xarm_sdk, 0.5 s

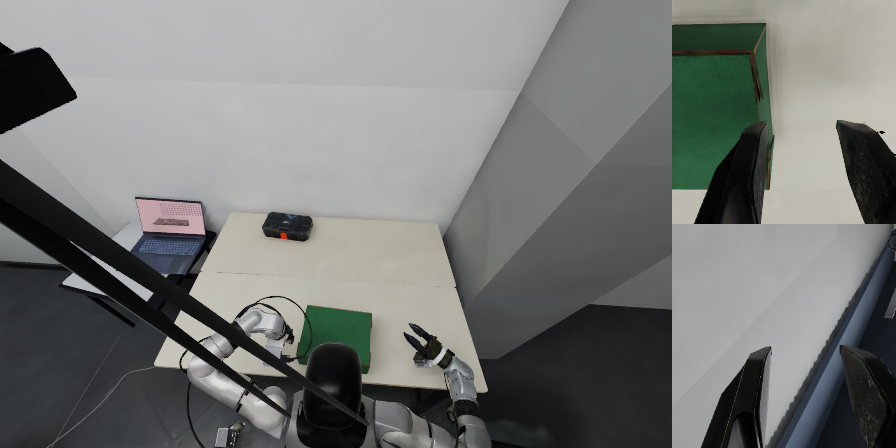R 244 -233 219, 60 78 17, -79 54 29, 39. L 211 167 170, 10 -1 -99, 9 100 -1, 39. Camera -79 -15 1034, 69 4 -72, 5 -100 0
right.set_servo_cartesian([244.1, -232.7, 219.3, 59.7, 70.6, 113.7])
right.set_gripper_position(407)
left.set_servo_cartesian([211.0, 166.9, 169.8, -179.7, 6.0, 174.8])
left.set_gripper_position(401)

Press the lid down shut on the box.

right.set_servo_cartesian([244.2, -232.6, 219.3, 59.8, 70.6, 113.9])
right.set_gripper_position(412)
left.set_servo_cartesian([215.1, 190.6, 173.4, -179.7, 6.1, 174.5])
left.set_gripper_position(414)
